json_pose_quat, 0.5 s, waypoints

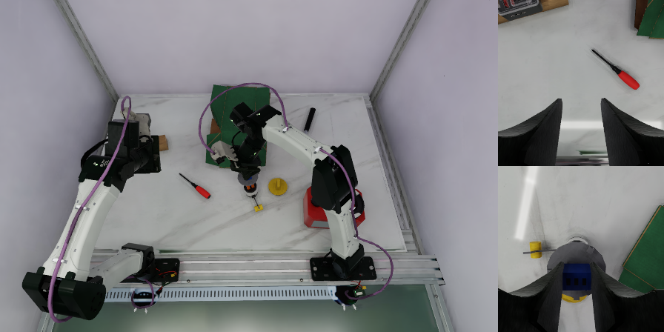R 280 3 137, -24 44 -86, 94 32 -10, 30. L 267 277 238, 70 0 -71, 0 -100 0, 44. Camera -184 -6 960, 51 -1 -86, -1 -100 0
{"right": {"position": [0.280, 0.003, 0.137], "rotation": [0.237, -0.574, -0.776, -0.110], "gripper": 0.030}, "left": {"position": [0.267, 0.277, 0.238], "rotation": [0.001, 0.925, 0.001, 0.379], "gripper": 0.044}}

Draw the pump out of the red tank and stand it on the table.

{"right": {"position": [0.286, 0.025, 0.134], "rotation": [0.259, -0.556, -0.774, -0.157], "gripper": 0.000}, "left": {"gripper": 0.043}}
